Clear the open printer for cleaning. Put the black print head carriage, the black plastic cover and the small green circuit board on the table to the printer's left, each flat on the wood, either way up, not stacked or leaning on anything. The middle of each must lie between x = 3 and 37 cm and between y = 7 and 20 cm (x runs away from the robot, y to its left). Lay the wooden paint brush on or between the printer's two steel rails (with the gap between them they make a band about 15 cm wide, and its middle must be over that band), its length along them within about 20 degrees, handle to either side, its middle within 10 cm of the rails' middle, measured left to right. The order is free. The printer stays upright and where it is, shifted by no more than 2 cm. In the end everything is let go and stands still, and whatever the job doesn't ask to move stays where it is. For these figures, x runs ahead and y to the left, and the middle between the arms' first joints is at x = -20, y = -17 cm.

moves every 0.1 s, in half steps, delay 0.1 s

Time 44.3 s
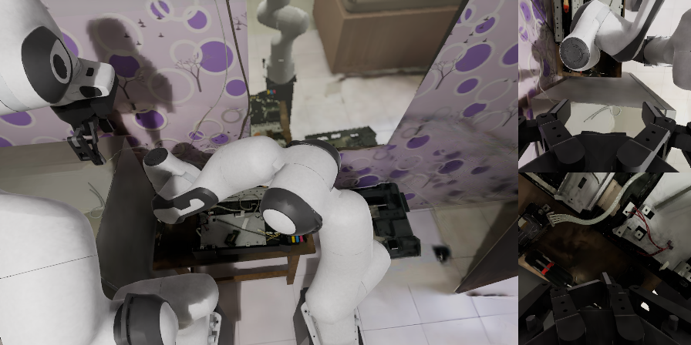C555 R420752378497600500562501421000e515632332 L410631357500600499509499400085e437624261

R465628503499530498500
R474596498500522500500
R479570498503514500500
R480548497504510502500
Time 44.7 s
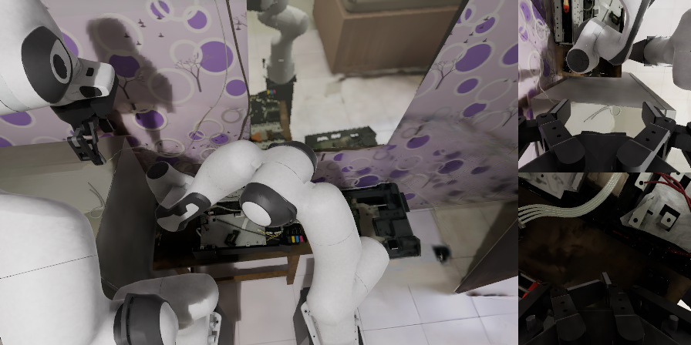C555 R417771379499600497552498414000e506641340 L410631357500600499509499400085e437624261

R484536494504508502500
R485528493504506502500
R487524492504506502500
R487518492503506500500
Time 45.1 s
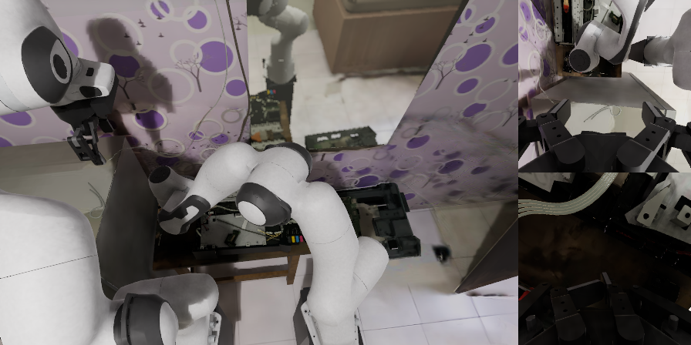C555 R416776379499600498551499414000e504644342 L410631357500600499509499400085e437624261

R489514491503506500500
R487510492
R488508494503504500500
R488508494
